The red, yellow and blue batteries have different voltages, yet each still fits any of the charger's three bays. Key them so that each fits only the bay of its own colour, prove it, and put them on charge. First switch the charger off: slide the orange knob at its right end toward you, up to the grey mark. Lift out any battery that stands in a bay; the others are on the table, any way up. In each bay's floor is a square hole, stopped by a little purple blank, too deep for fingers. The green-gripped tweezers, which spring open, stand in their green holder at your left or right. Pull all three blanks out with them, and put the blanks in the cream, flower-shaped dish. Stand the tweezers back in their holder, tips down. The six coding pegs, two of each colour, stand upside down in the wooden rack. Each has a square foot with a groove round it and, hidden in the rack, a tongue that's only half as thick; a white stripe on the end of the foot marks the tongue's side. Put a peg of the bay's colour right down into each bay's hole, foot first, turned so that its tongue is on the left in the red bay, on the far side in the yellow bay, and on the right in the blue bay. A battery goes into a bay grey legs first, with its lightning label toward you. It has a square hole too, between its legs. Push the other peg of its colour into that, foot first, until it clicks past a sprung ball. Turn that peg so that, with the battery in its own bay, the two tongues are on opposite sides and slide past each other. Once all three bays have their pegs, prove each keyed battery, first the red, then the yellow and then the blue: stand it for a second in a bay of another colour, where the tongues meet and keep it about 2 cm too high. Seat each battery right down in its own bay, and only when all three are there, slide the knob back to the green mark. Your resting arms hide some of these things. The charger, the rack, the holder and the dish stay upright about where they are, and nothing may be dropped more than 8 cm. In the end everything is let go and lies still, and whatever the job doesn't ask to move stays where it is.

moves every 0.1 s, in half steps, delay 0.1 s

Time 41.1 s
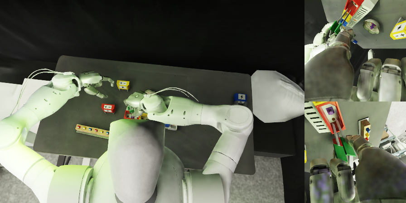C569 R477761337479597491541501409024e580696304 L448753360554582479537500593054e379686284

R500518500502502500500
R500536498504502500500
R500542496
R500540498
R500532498
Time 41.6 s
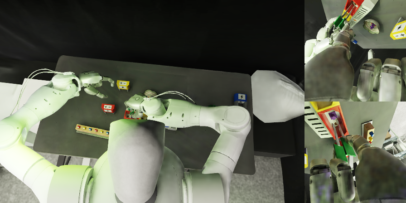C569 R477768337479597494540503409024e580698305 L448753360554582479537500593054e379686284

R498524500
R498512500500500500492
R500504498500500500492
hold
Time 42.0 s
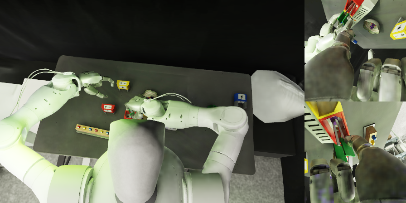C569 R477772337479597494540503409021e579700305 L448753360554582479537500593054e379686284

hold
hold
R500492500
R500484500
R500468500
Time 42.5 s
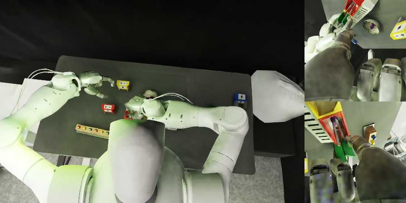C569 R477771337479597494540503409021e579700305 L448753360554582479537500593054e379686284

R500454500
R500444500
R502438500
R502464500
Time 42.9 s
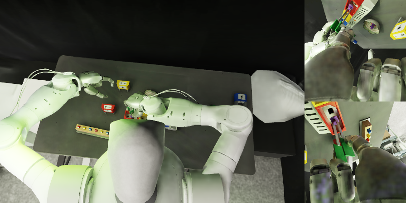C569 R477760336479597493540503409021e580695305 L448753360554582479537500593054e379686284

R500492502e500486502
Re498488502
hold
hold
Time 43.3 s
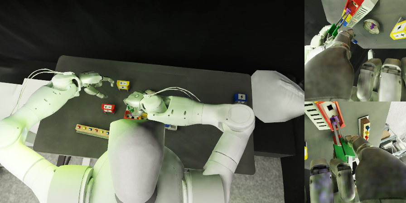C569 R477758337479598494540503409021e581692305 L448753360554582479537500593054e379686284

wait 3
R526506535
R549512572
R558514584
R558514582
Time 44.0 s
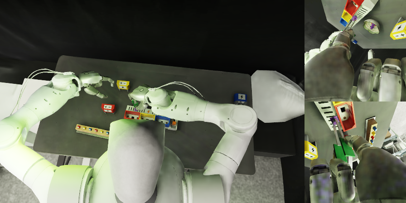C569 R484759347478597493541503409021e583692304 L448753360554582479537500593054e379686284

R558514582
R558514582498500498500
R547524568
R536534552
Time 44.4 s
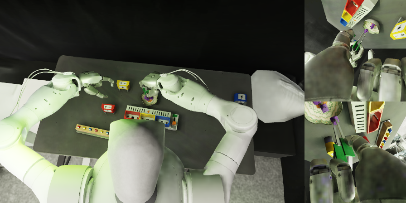C569 R497763365479598493540502409021e583692304 L448753360554582479537500593054e379686284

R519522525
R502504504
hold
hold
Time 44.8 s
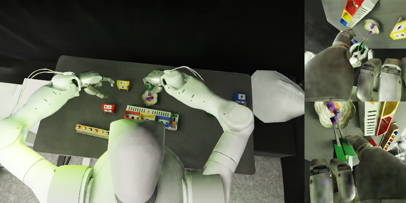C569 R500766369479598493540502409021e581694304 L448753360554582479537500593054e379686284

hold
R498516502
R498534502
R498540500
R496538502
R498522500500500500507
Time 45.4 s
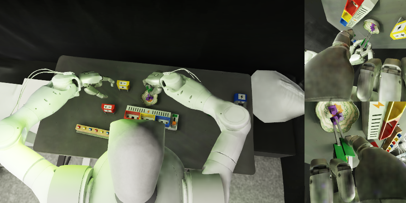C569 R500773370479598493540502409021e579697305 L448753360554582479537500593054e379686284

R500506498500500500507
hold
hold
hold
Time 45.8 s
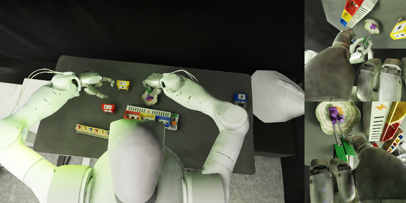C569 R499774370479598493540502409024e578697305 L448753360554582479537500593054e379686284

hold
R500478500
R500454500
R500468502
R500492502
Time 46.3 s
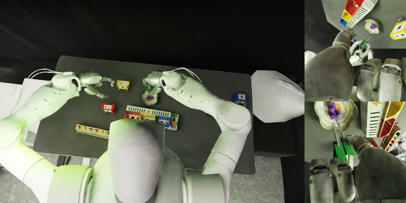C569 R499769370479598493540502409024e579695305 L448753360554582479537500593054e379686284

hold
hold
R500488498
R500476498
R548484492500516500490
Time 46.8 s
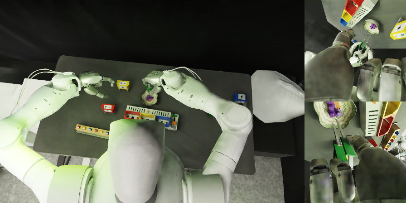C569 R499768370479598493541502409024e580694305 L448753360554582479537500593054e379686284

R595496480500532500490
R613498479500536500500
R609498477500536500500
R609498477500538500500
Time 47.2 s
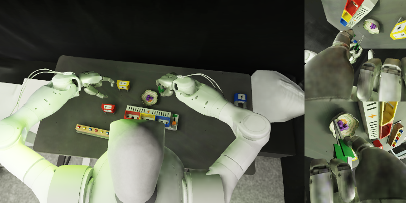C569 R518765366478598497519502402017e595692294 L448753360554582479537500593054e379686284

R611498477500536500500
R609498479500536500500
R609498477500538502500
R609498475500536502500
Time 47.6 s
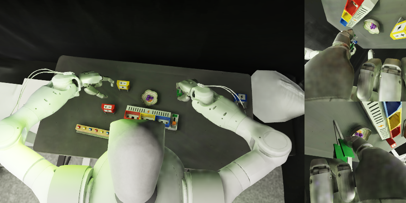C569 R538765361478598503495502400017e606691281 L448753360554582479537500593054e379686284

R609498477500536500500
R609498477500536500500
R609498475500536500500
R609498475500538500500
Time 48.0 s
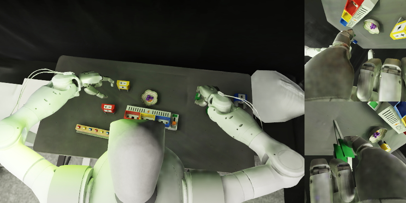C569 R565765355480597509465502406017e614691263 L448753360554582479537500593054e379686284

R607498477500538500500
R591512480500530500500
R575524483500524500500
R540514490498514500500
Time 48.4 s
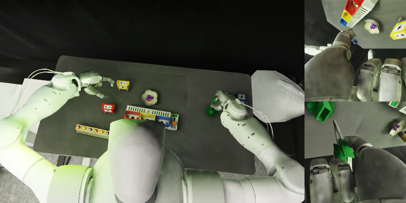C569 R586766351483597514442502418017e617690252 L448753360554582479537500593054e379686284

R510502498
hold
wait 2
R498512498508504496500
R498524496516508493500
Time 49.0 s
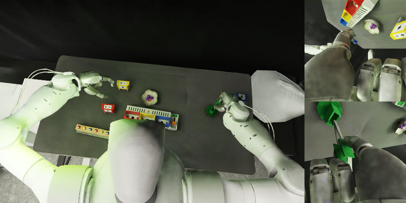C569 R589768350484597516439503421017e617690251 L448753360554582479537500593054e379686284

R498538496510506496500
R500546500
R500540500
R498532500
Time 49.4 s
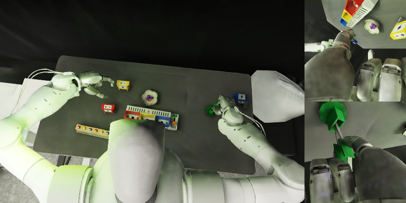C569 R589775350487597522436509424017e617691253 L448753360554582479537500593054e379686284

R498516500
hold
hold
hold
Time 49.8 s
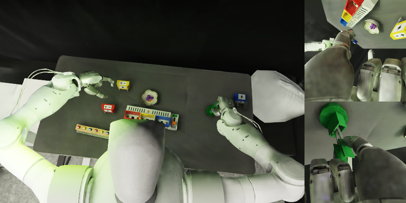C569 R589779350487597522436509424017e616692255 L448753360554582479537500593054e379686284

R500500500500500500537
R500500500500500500537
R500500500500500500516
hold
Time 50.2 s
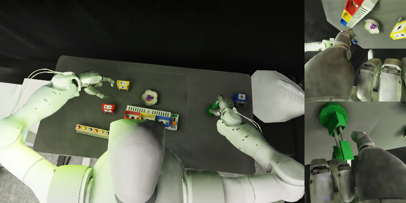C569 R589779350487597522436509424049e616692255 L448753360554582479537500593054e379686284

hold
hold
hold
L484520463502494506467
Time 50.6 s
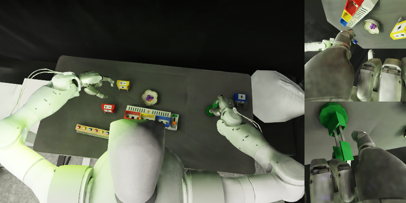C569 R589779350487597522436509424050e616692255 L448753360554582479537500593054e379687282

L467542423503488514467
R500468500 L458546416503486516490
R500436500 L460544416503488514500
R504424500 L460544416503488514500
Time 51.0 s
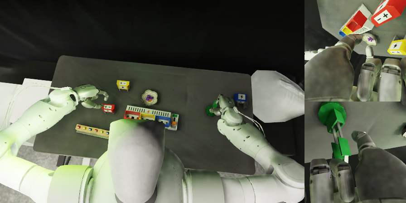C569 R588774349487597522436509423050e617691253 L442762344547587484530502596021e372688269

R504424500 L460544416503486516500
R470448499501476512500 L460546416503486514500
R438472499501450524500 L460546416503486514500
R432480497501446526500 L471554437503490512500
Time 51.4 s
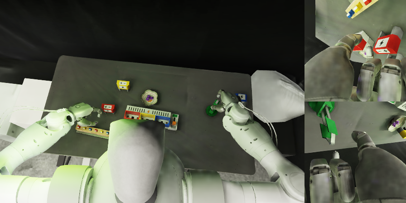C569 R585761349482596521443507418050e617690247 L435771328539592489521502598021e367692252

R432478497501446526500 L480562457500492506500
R430478497501444526500 L491536478
R430480497503444526500 L498508496
R430480497501444526500
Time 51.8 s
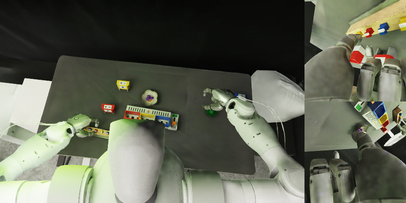C569 R568756348453588506487500401050e617690252 L430781318534594492515503599021e366693244

R428480497501444526500
R458488500501470514500
R490498500500494502500
hold
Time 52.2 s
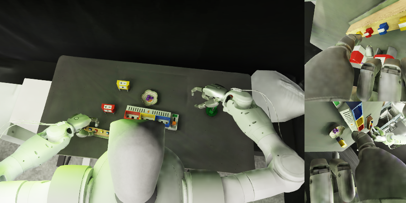C569 R558753348442581490517501401050e615690261 L430781318534594492515503599021e366693245

hold
L502514498502502500500
L504526498504502500500
L504530496
L502532496502500500500
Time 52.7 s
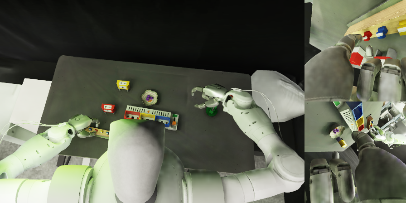C569 R558753348442581491517501401050e615690261 L430784318534594494516501599021e366693247

L502518496502500498487
L502504496500502500487
hold
hold
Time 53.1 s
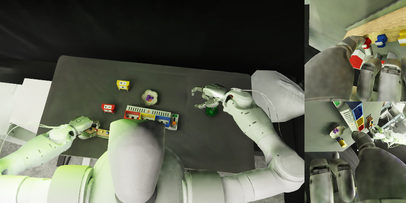C569 R558753348442581491517501401050e615690261 L431788317534594494516500599009e366693250

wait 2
L500486500
L500470500
L500464500
L500464500
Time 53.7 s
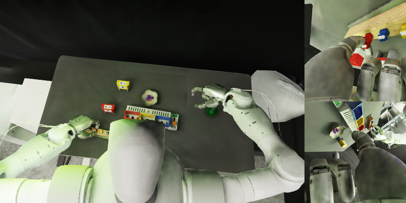C569 R558753348442581491517501401050e615690261 L431784317534594494517500599009e366693246

L498464502
L500464502
L500480500
hold
